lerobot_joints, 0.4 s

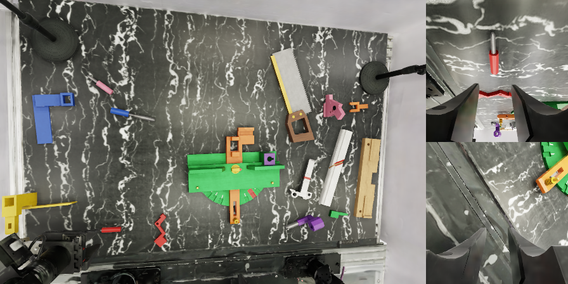R joints 113 84 44 -30 55 35, 15 -16 79, 68 50 -54, 73 -52 44, 27. L joints 39 78 49 -65 7 -50, 160 371 66, 1 -16 -99, 100 0 1, 38. Camera 458 179 723, -6 -18 -98, 2 -98 18
{"right_j1.pos": 112.7, "right_j2.pos": 84.2, "right_j3.pos": 44.3, "right_j4.pos": -30.1, "right_j5.pos": 55.1, "right_j6.pos": 35.0, "right_grip.pos": 30, "left_j1.pos": 39.3, "left_j2.pos": 78.5, "left_j3.pos": 48.9, "left_j4.pos": -65.4, "left_j5.pos": 7.4, "left_j6.pos": -50.2, "left_grip.pos": 41}

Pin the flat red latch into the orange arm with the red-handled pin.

{"right_j1.pos": 112.7, "right_j2.pos": 84.2, "right_j3.pos": 44.3, "right_j4.pos": -30.1, "right_j5.pos": 55.1, "right_j6.pos": 35.0, "right_grip.pos": 30, "left_j1.pos": 40.2, "left_j2.pos": 80.3, "left_j3.pos": 46.9, "left_j4.pos": -62.9, "left_j5.pos": 7.4, "left_j6.pos": -49.7, "left_grip.pos": 43}
